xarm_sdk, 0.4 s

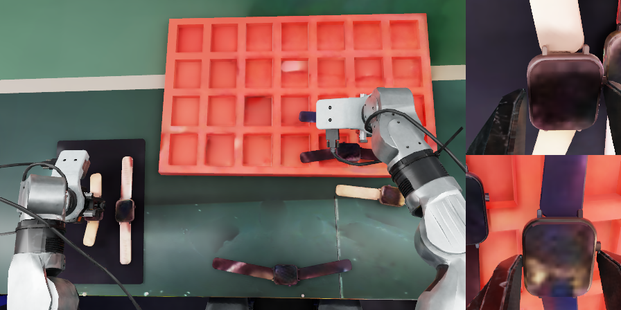R 407 -149 78, 24 5 -97, 97 -2 23, 35. L 256 343 54, 5 -4 -100, -2 -100 4, 35. Camera 158 9 845, 24 9 -97, 0 -100 -9
right.set_servo_cartesian([406.6, -148.5, 77.5, 166.4, -2.8, 89.4])
right.set_gripper_position(364)
left.set_servo_cartesian([256.0, 343.3, 54.5, 178.0, -2.6, -1.0])
left.set_gripper_position(364)

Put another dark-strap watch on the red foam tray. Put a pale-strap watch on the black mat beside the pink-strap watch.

right.set_servo_cartesian([410.3, -146.0, 67.2, 164.9, -2.7, 89.3])
right.set_gripper_position(0)
left.set_servo_cartesian([253.3, 350.4, 43.0, 178.6, -2.4, 2.3])
left.set_gripper_position(0)
